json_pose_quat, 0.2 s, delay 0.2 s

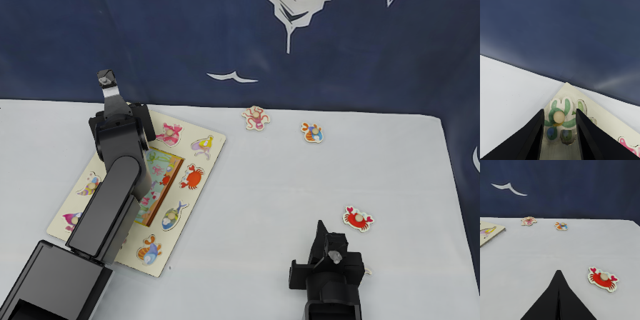R 335 -141 78, 97 0 -26, 0 -100 0, 0. L 562 216 40, 73 25 -64, 33 -94 0, 34. Camera 96 -21 747, 47 1 -88, 3 -100 0
{"right": {"position": [0.335, -0.141, 0.078], "rotation": [0.002, 0.793, -0.001, 0.609], "gripper": 0.000}, "left": {"position": [0.562, 0.216, 0.040], "rotation": [0.071, -0.893, -0.151, -0.418], "gripper": 0.034}}

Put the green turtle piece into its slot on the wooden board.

{"left": {"position": [0.566, 0.218, 0.029], "rotation": [0.071, -0.894, -0.155, -0.415], "gripper": 0.035}}
